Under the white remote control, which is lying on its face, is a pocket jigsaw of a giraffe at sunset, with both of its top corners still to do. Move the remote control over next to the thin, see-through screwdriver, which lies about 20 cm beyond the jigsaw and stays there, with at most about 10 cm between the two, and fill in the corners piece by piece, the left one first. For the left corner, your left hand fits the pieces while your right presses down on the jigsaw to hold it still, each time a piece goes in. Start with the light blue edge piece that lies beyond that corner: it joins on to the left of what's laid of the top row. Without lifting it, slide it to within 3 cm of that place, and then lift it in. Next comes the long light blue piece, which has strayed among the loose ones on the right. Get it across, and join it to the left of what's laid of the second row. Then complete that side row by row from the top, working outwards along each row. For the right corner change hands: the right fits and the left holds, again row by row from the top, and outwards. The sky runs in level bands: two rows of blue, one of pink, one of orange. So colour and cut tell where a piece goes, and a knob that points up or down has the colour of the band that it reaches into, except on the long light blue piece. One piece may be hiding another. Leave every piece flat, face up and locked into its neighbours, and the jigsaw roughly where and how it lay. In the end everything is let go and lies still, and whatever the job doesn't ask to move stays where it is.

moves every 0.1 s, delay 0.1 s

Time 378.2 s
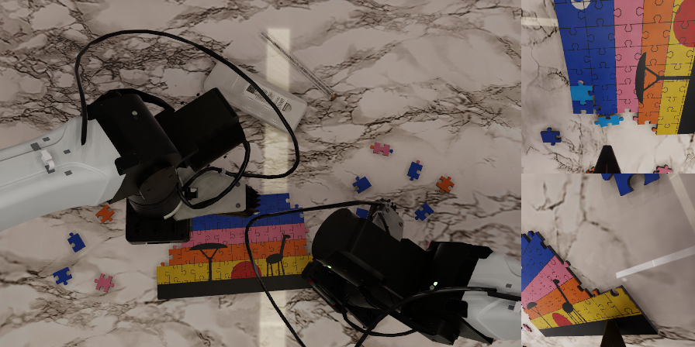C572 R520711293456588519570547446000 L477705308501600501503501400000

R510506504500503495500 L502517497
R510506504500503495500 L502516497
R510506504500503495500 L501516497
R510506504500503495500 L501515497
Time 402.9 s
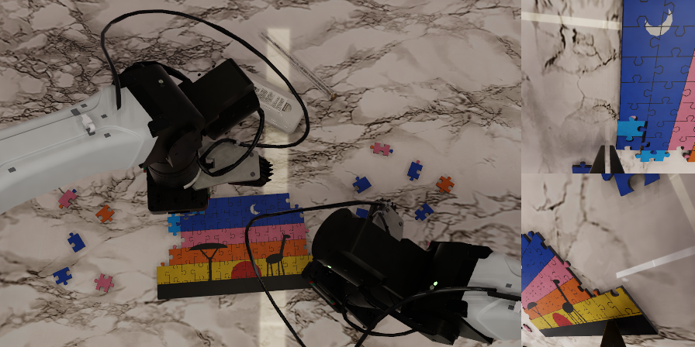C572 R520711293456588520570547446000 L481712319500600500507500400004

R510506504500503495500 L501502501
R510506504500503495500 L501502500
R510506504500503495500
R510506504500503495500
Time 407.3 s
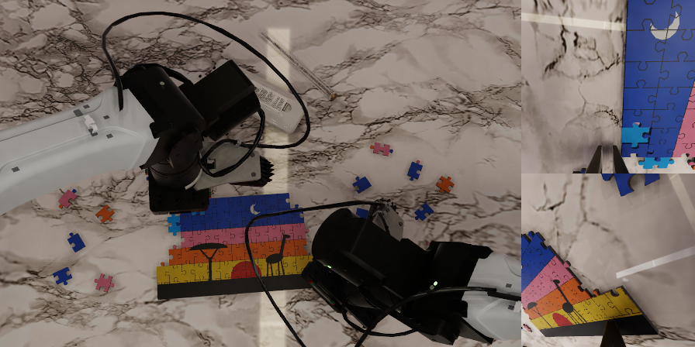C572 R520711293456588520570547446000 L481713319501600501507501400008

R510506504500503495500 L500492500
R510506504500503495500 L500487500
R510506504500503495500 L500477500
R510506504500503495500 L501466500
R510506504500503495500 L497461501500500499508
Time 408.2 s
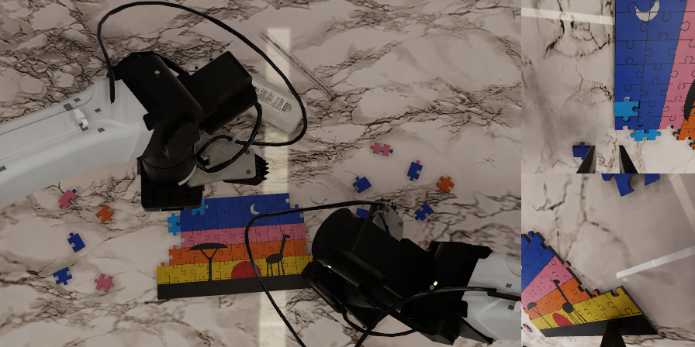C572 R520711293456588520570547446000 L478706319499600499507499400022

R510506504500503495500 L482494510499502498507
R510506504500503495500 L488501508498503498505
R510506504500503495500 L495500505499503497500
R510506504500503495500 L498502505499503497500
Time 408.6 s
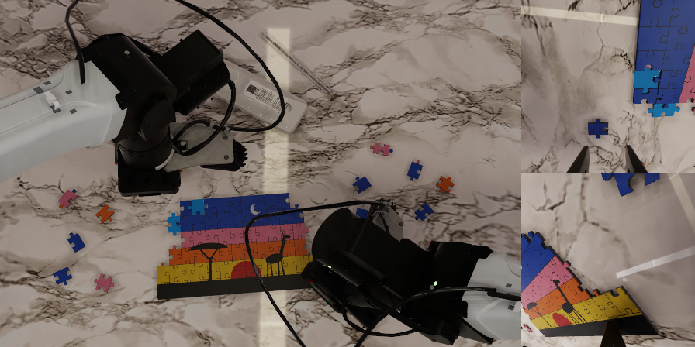C572 R520711293456588520570547446000 L472706322498600498506498400029

R510506504500503495500 L500503504499503497500
R510506504500503495500 L500505504499502497500
R510506504500503495500 L500507504498502497500
R510506504500503495500 L499507503498501498500
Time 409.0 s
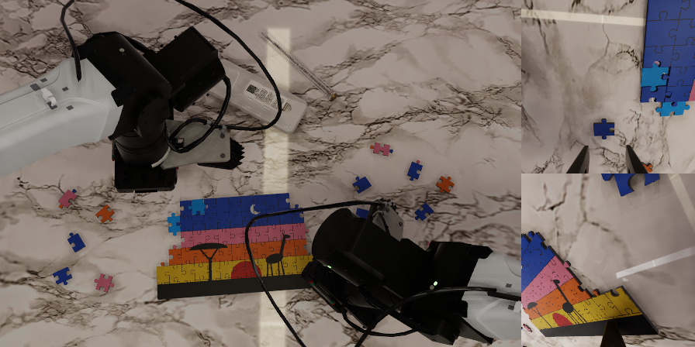C572 R520711293456588520570547446000 L472708323499600499504499400029

R510506504500503495500 L500508502498501498500
R510506504500503495500 L501508501497501498500
R510506504500503495500 L502506500498501498500
R510506504500503495500 L502504501498501498500
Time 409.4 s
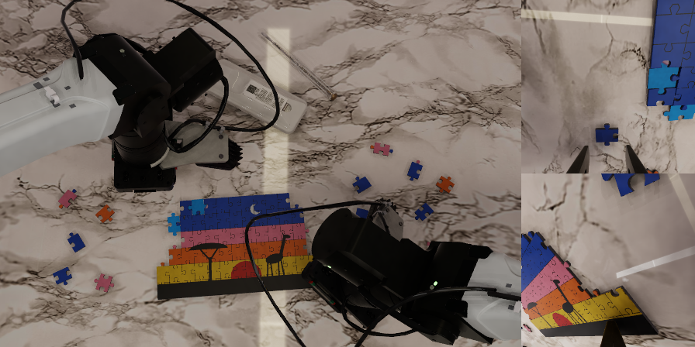C572 R520711293456588520570547446000 L471710323498600498504498400029

R510506504500503495500 L501501501498501497500
R510506504500503495500 L501500500498501497500
R510506504500503495500 L501500500498501498500
R510506504500503495500
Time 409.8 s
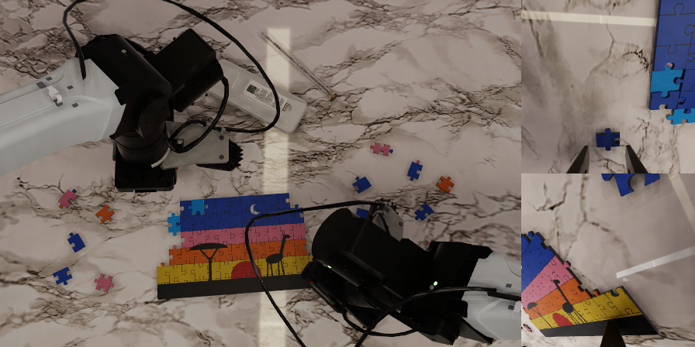C572 R520711293456588520570547446000 L472710324499600497503498400029

R510506504500503495500
R510506504500503495500
R510506504500503495500
R510506504500503495500
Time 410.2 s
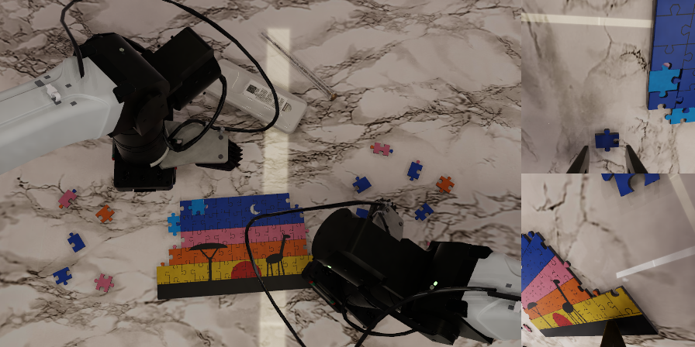C572 R520711293456588520570547446000 L472711324500600496502496400029

R510506504500503495500
R510506504500503495500
R510506504500503495500
R510506504500503495500 L500498501
R510506504500503495500 L501501500
R510506504500503495500 L501504500
R510506504500503495500 L501505500
R510506504500503495500 L501507500
R510506504500503495500 L501506501
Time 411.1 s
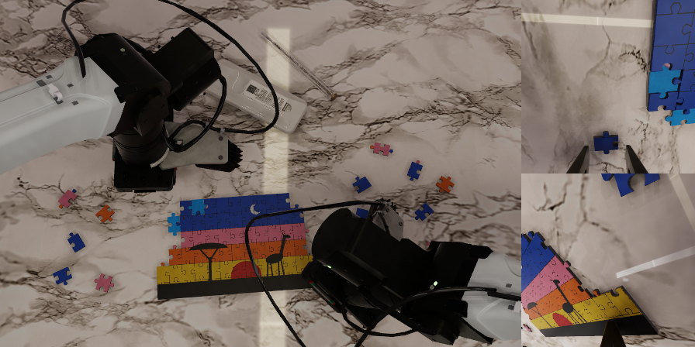C572 R520711293456588520570547446000 L472711323500600495502495400029

R510506504500503495500 L501506500
R510506504500503495500 L500505500
R510506504500503495500 L500505499
R510506504500503495500 L499504499
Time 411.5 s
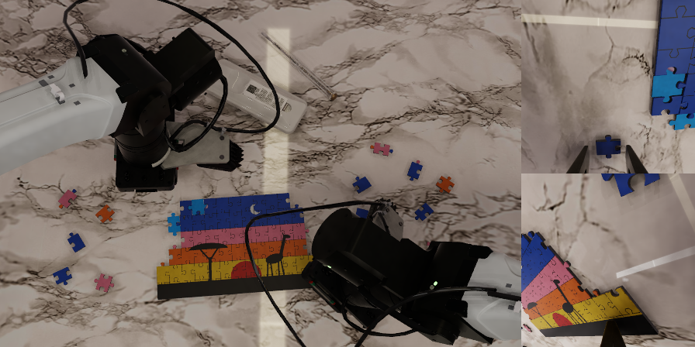C572 R520711293456588520570547446000 L472712324500600496502496400029

R510506504500503495500 L499504499
R510506504500503495500 L499504498
R510506504500503495500 L499504498
R510506504500503495500 L498504498
R510506504500503495500 L499503498
R510507504500503495500
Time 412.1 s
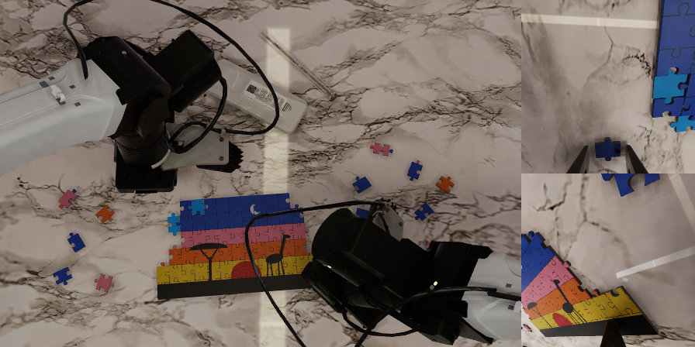C572 R520711293456588520570547446000 L472713324500600496502496400029

R510506504500503495500
R510506504500503495500
R510506504500503495500
R510506504500503495500
R510506504500503495500 L500500500500500500495
R510506504500503495500 L500499500500500500495
R510506504500503495500 L500499500500500500495
R510506504500503495500 L500499499500500500495
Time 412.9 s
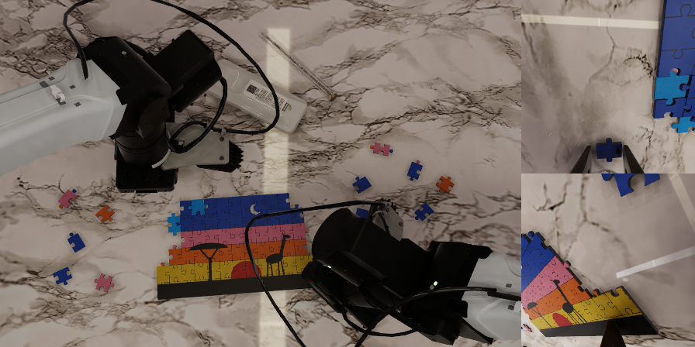C572 R520711293456588520570547446000 L472713324501600496502496400024

R510506504500503495500 L500496499500500500495
R510506504500503495500 L499493498499500500495
R510506504500503495500 L499493498499500500495
R510506504500503495500 L499493498499500500495
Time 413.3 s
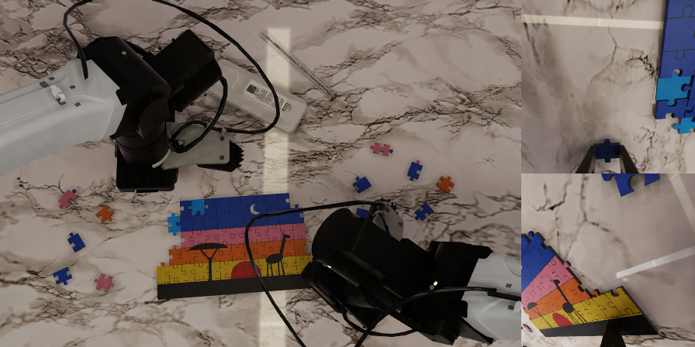C572 R520711293456588520570547446000 L472713324501600497502497400018

R510506504500503495500 L499493498499500500495
R510506504500503495500 L499493498499500500495
R510506504500503495500 L499482498499500500508
R510506504500503495500 L500471499
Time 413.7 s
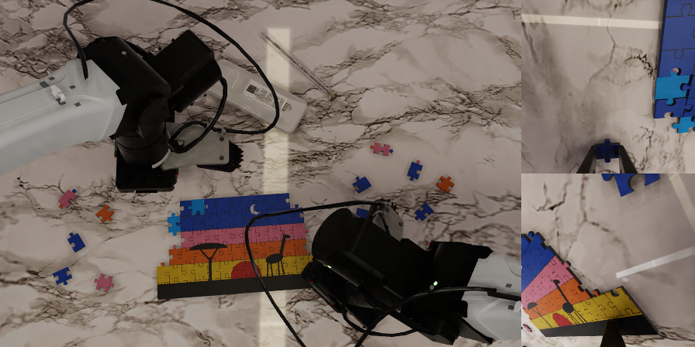C572 R520711293456588520570547446000 L472713323500600496502496400018

R510506504500503495500 L504463494
R510506504500503495500 L509456491502500498500
R510506504500503495500 L514462480503499497500
R510506504500503495500 L518469474503499497500
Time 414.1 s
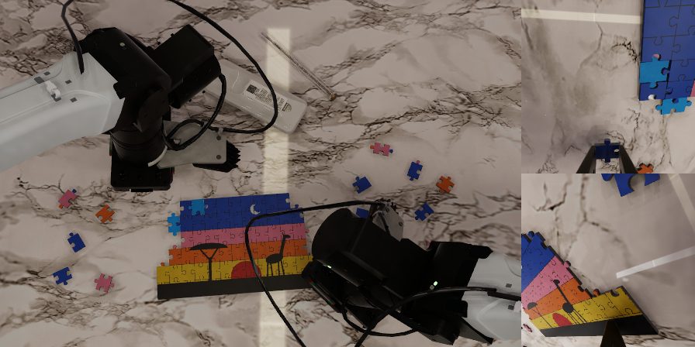C572 R520711293456588520570547445000 L471707321497600493503493400018

R510506504500503495500 L519476477503499497500
R510506504500503495500 L516491482502498498500
R510506504500503495500 L510501488501497498500
R510506504500503495500 L508506492501496498500
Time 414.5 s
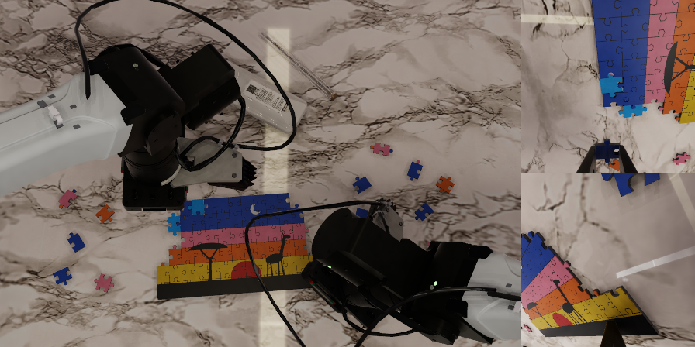C572 R520711293456588520570547445000 L476704315499600494502495400018

R510506504500503495500 L509505494502497498500
R510506504500503495500 L510504498503498497500
R510506504500503495500 L510505500503499497500
R510506504500503495500 L507507501502499497500
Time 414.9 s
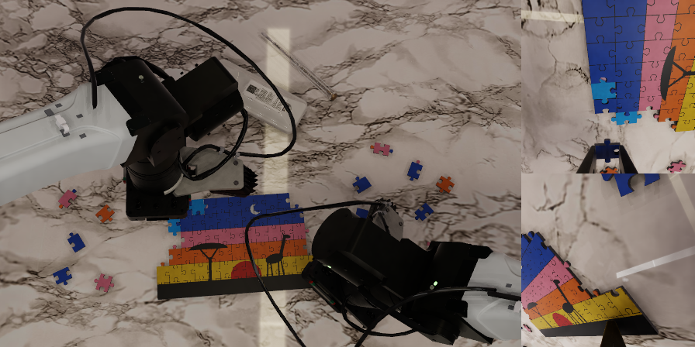C572 R520711293456588520570547445000 L476706313499600494504494400018

R510506504500503495500 L507508502502499498500
R510506504500503495500 L507506502
R510506504500503495500 L506507502
R510506504500503495500 L504510502
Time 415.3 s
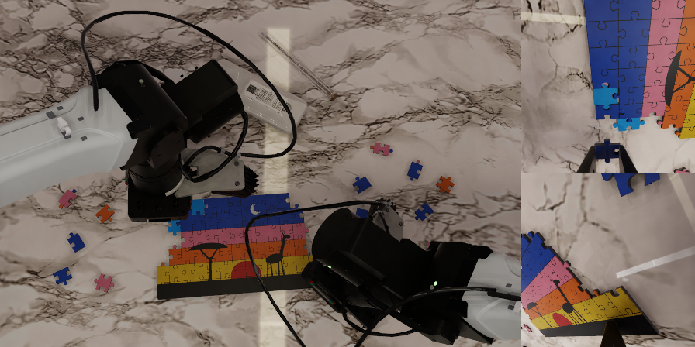C572 R520711293456588520570547445000 L477707314500600495505495400018

R510506504500503495500 L504510501
R510506504500503495500 L503509501
R510506504500503495500 L504506501
R510506504500503495500 L503505501
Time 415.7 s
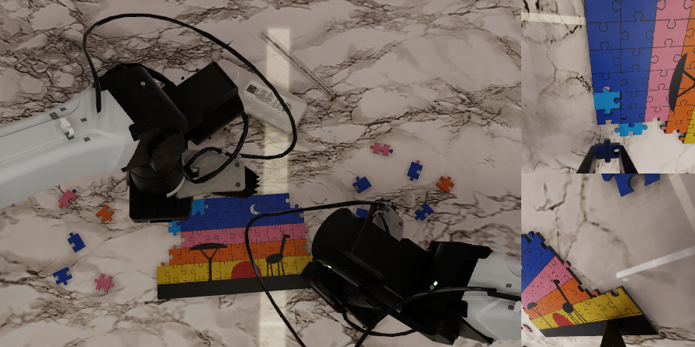C572 R520711293456588520570547445000 L477709314500600495505495400018

R510506504500503495500 L503504501
R510506504500503495500 L503504500
R510506504500503495500 L503504500
R510507504500503495500 L502503500
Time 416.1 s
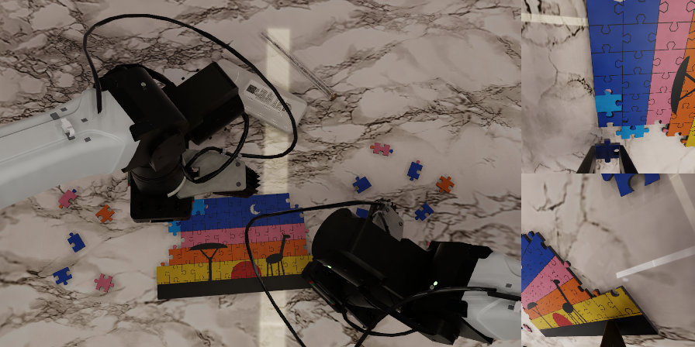C572 R520711293456588520570547445000 L477709314500600496505496400018

R510506504500503495500 L502502499
R510506504500503495500
R510506504500503495500
R510506504500503495500
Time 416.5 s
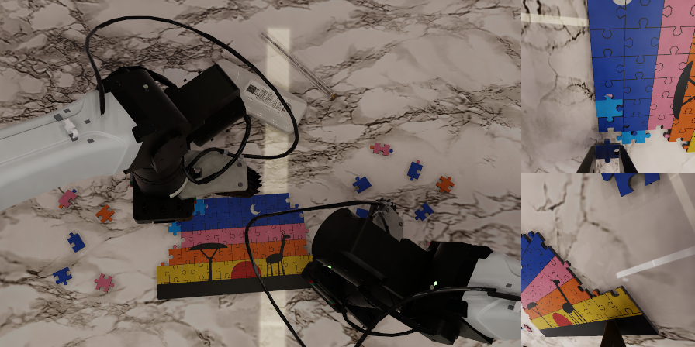C572 R520711293456588520570547445000 L478710314501600496505496400018

R510506504500503495500
R510506504500503495500
R510506504500503495500
R510506504500503495500
R510506504500503495500 L500501500
R510506504500503495500 L500503498500501500500
R510506504500503495500 L500504498
R510506504500503495500 L500505499
R510506504500503495500 L502504500
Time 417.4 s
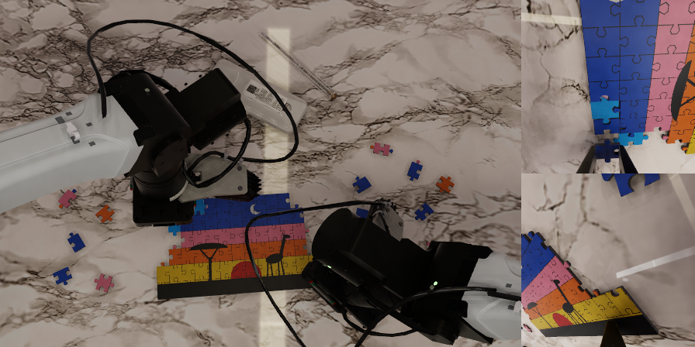C572 R520711293456588520570547445000 L477711313500600496505496400018

R510506504500503495500 L502503501
R510506504500503495500 L501503501
R510506504500503495500 L501503500
R510506504500503495500 L501502500
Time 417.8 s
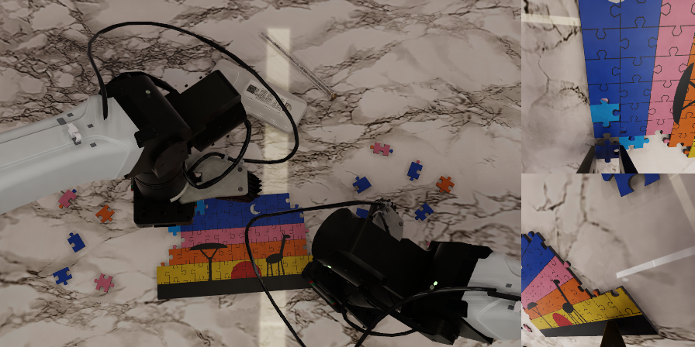C572 R520711293456588520570547445000 L478711314500600496505496400018

R510506504500503495500 L501502500
R510506504500503495500
R510507504500503495500
R510506504500503495500
R510506504500503495500
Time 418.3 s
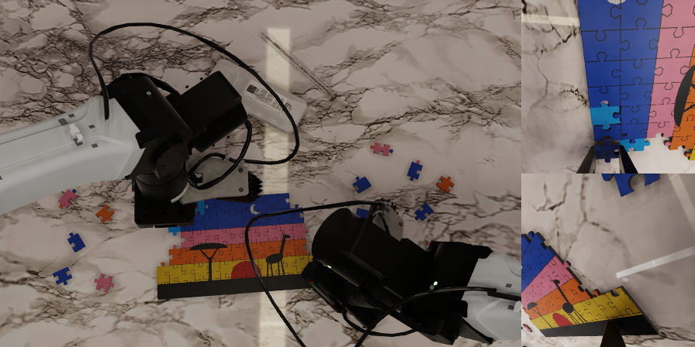C572 R520711293456588520570547445000 L478712314501600496505496400018

R510506504500503495500
R510506504500503495500
R510506504500503495500
R510506504500503495500
R510506504500503495500
R510506504500503495500
R510506504500503495500
R510506504500503495500 L500498500
R510506504500503495500 L500496500
R510506504500503495500 L500496500
R510506504500503495500 L500496500
R510506504500503495500 L500485500
R510506504500503495500 L500474500
R510506504500503495500 L499465499
R510506504500503495500 L500458500
R510506504500503495500 L502470501
R510506504500503495500 L502481501502500498500
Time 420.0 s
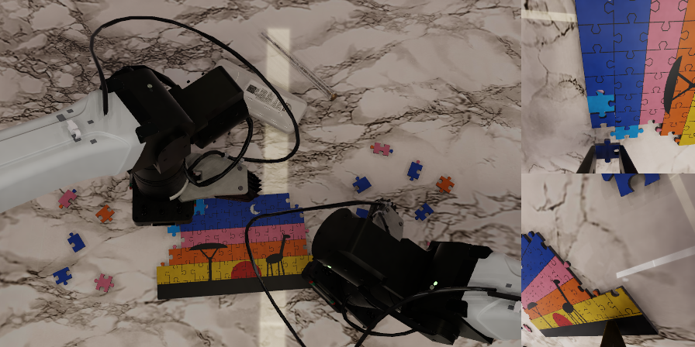C572 R520711293456588520570547445000 L477708313498600494505494400018

R510506504500503495500 L503489503502500497500
R510506504500503495500 L504493504502500497500
R510506504500503495500 L504496505502500497500
R510506504500503495500 L504499505502500497500
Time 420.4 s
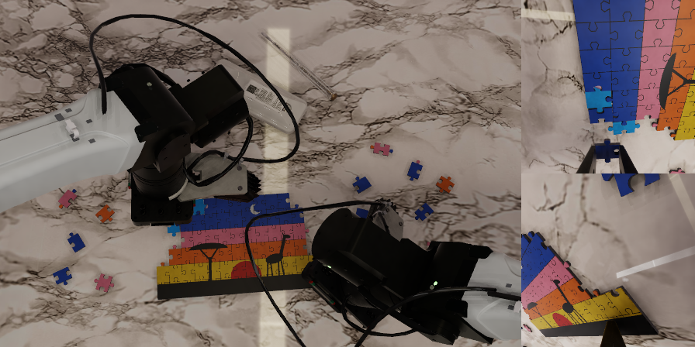C572 R520711293456588520570547445000 L477708313498600494505494400018

R510506504500503495500 L503502505502500497500
R510506504500503495500 L502502504502500498500
R510506504500503495500 L500504504
R510506504500503495500 L500504505
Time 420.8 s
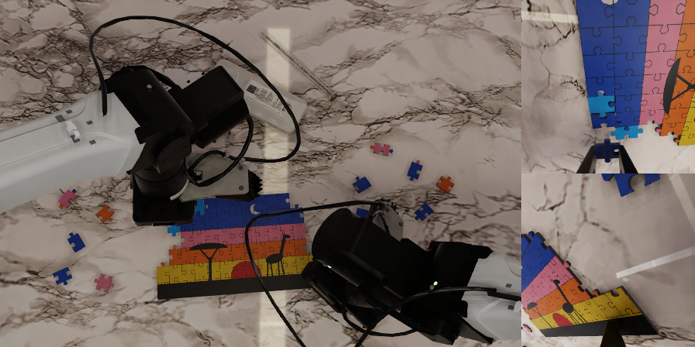C572 R520711293456588520569547445000 L478709313499600495505495400018

R510506504500503495500 L500504504
R510506504500503495500 L500502504
R510506504500503495500 L500501504
R510506504500503495500 L500500504
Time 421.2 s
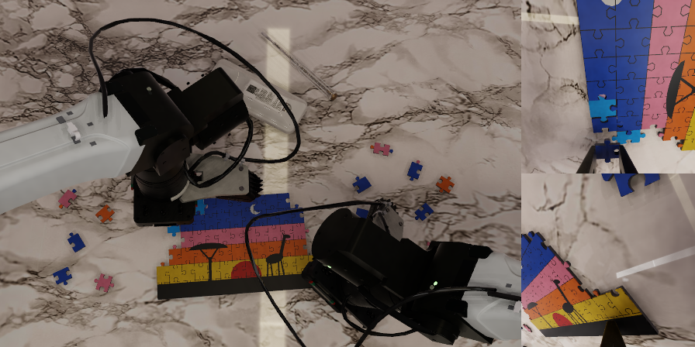C572 R520711293456588520569547445000 L478710313500600495505495400018

R510506504500503495500 L499500503
R510506504500503495500 L499500503
R510506504500503495500 L499500503
R510506504500503495500 L499500502
R510506504500503495500
R510506504500503495500
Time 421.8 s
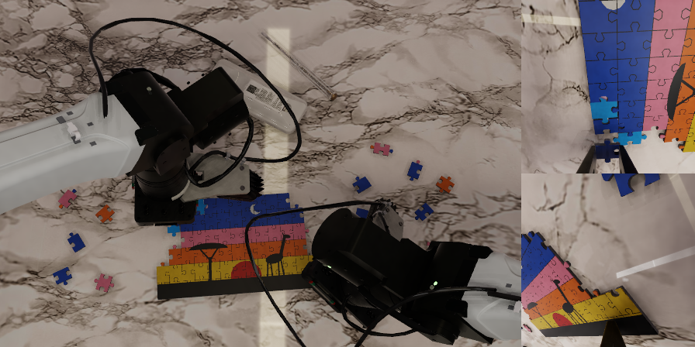C572 R520711293456588520569547445000 L478710313500600496504496400018

R510506504500503495500
R510506504500503495500
R510506504500503495500
R510506504500503495500
R510506504500503495500 L499501500
R510506504500503495500 L499503500
R510506504500503495500 L499504500
R510507504500503495500 L500504501
R510506504500503495500 L500504501
R510506504500503495500 L500504501
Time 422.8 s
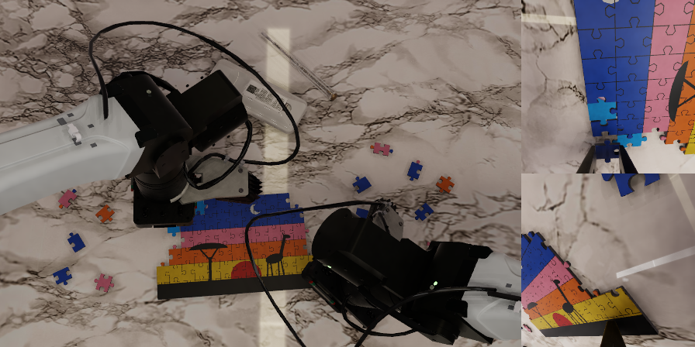C572 R520711293456588520569547445000 L478711313500600496504496400018

R510506504500503495500 L500504501
R510506504500503495500 L501503501
R510506504500503495500 L501502502
R510506504500503495500 L500502501
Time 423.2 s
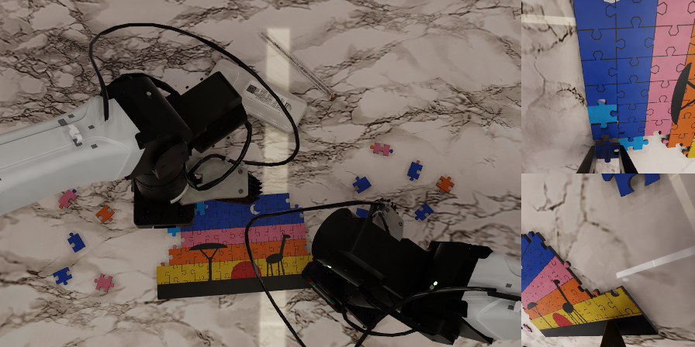C572 R520711293456588520569547445000 L478712313500600496504496400018

R510506504500503495500
R510507504500503495500
R510506504500503495500
R510506504500503495500
R510506504500503495500
R510506504500503495500
R510506504500503495500
R510506504500503495500
R510506504500503495500
R510506504500503495500
R510506504500503495500
R510506504500503495500 L500498500
R510506504500503495500 L500496500
R510506504500503495500 L500496500
R510506504500503495500 L500496500
R510506504500503495500 L500485500
R510506504500503495500 L500474500
R510506504500503495500 L500465499
R510506504500503495500 L501458499
R510506504500503495500 L502471499
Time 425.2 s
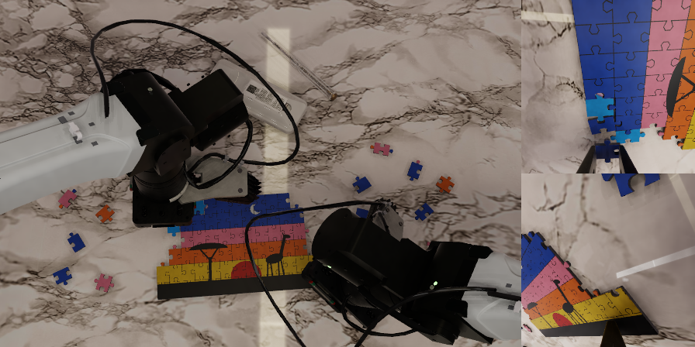C572 R520711293456588520569547445000 L477709313498600494504494400018

R510506504500503495500 L502483499502500497500
R510506504500503495500 L504490500502501497500
R510506503500503495500 L504494501502501497500
R510506504500503495500 L504496502502501496500
R510506504500503495500 L504499502502500497500
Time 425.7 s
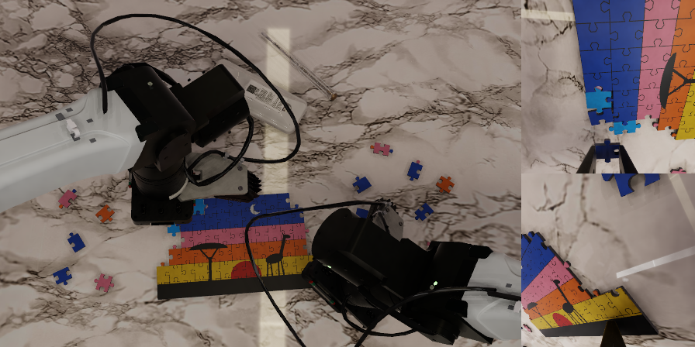C572 R520711293456588520569547445000 L477708313498600494504494400018

R510506504500503495500 L504501502502500497500
R510506504500503495500 L504499502502500497500
R510506504500503495500 L503501502502500497500
R510506504500503495500 L502503502
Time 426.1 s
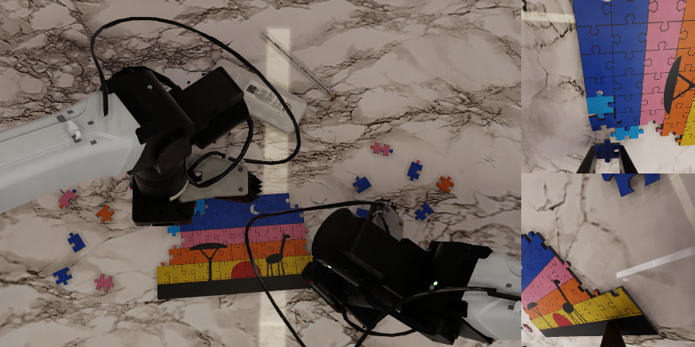C572 R520711293456588520569547445000 L477710313498600495503495400018

R510506503500503495500 L502501502
R510506504500503495500 L503499503
R510506504500503495500 L503497503
R510506504500503495500 L503497502
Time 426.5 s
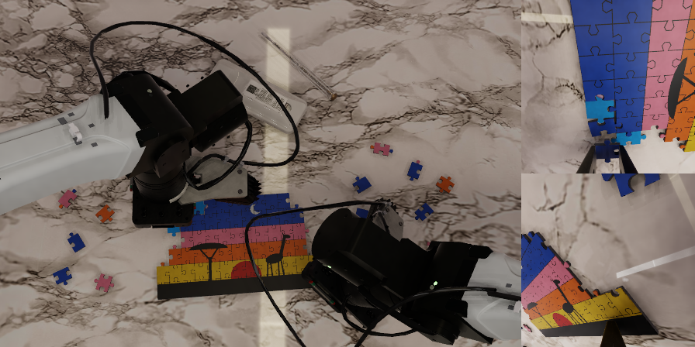C572 R520711293456588520569547445000 L477711313499600495503495400018

R510506504500503495500 L502497502
R510506504500503495500 L502497502
R510506504500503495500 L501497501
R510506504500503495500 L501497501
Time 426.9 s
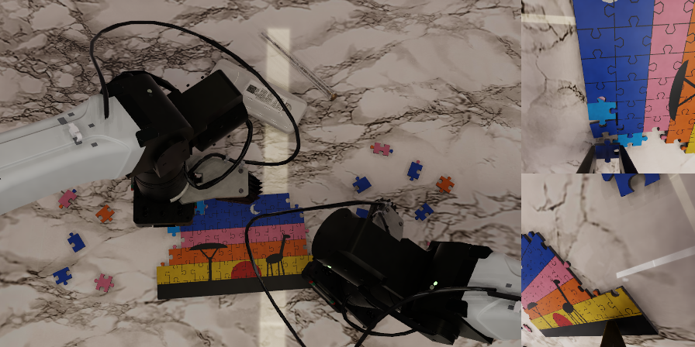C572 R520711293456588520569547445000 L478711313500600496503496400018

R510506503500503495500 L501497501
R510506504500503495500 L501497501
R510506504500503495500 L500497500
R510506504500503495500 L500497500
R510506504500503495500 L501497500
R510506503500503495500 L501496500
R510506503500503495500 L501496500
R510506504500503495500 L501496500
R510506504500503495500 L501496500
R510506504500503495500 L501497500
R510506503500503495500 L501498500
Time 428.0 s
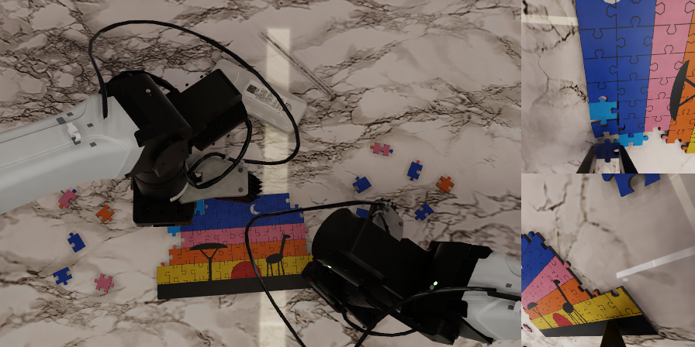C572 R520711293456588520569547445000 L478710313500600496503496400018

R510506503500503495500
R510506504500503495500
R510506504500503495500
R510506504500503495500 L500501500499497500500
R510506503500503495500 L499503500499495500500
R510506504500503495500 L499504500499495500500
R510506504500503495500 L500506499499495500500
R510506504500503495500 L500507499499496500500
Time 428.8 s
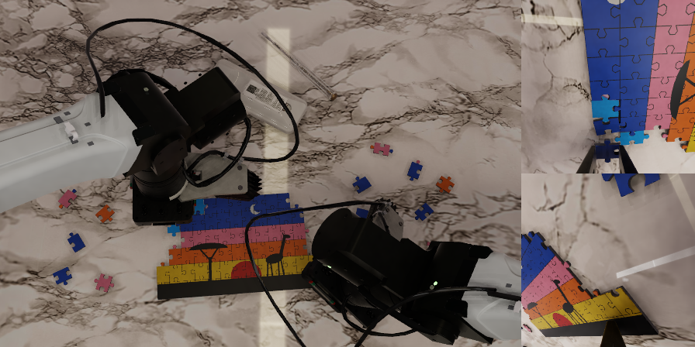C572 R520711293456588520569547445000 L478710314501600496505496400018

R510506503500503495500 L500507498499497500500
R510506504500503495500 L500507498
R510507503500503495500 L500507498
R510506504500503495500 L500506499
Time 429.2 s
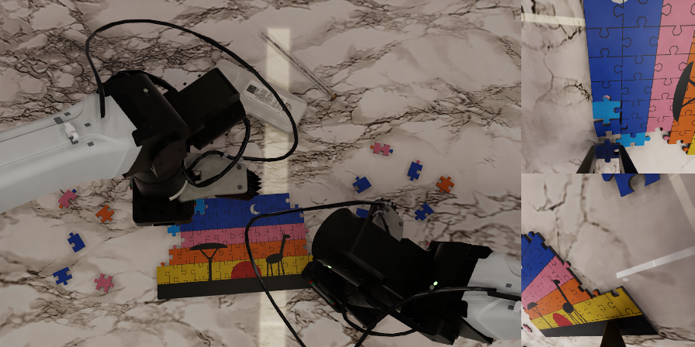C572 R520711293456588520569547445000 L477711314501600496506496400018

R510506504500503495500 L500506499
R510506504500503495500 L500505498
R510506504500503495500 L500505498
R510506504500503495500 L500505498
R510506503500503495500 L500505499
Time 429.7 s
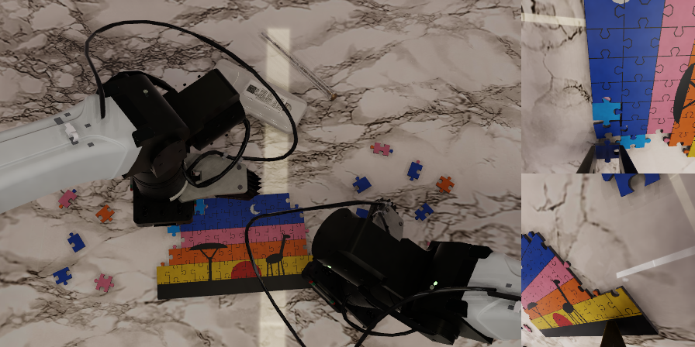C572 R520711293456588520569547445000 L478711314501600496507496400018

R510506504500503495500 L500504499
R510506504500503495500 L499504499
R510506504500503495500 L499504499
R510506503500503495500 L499503499
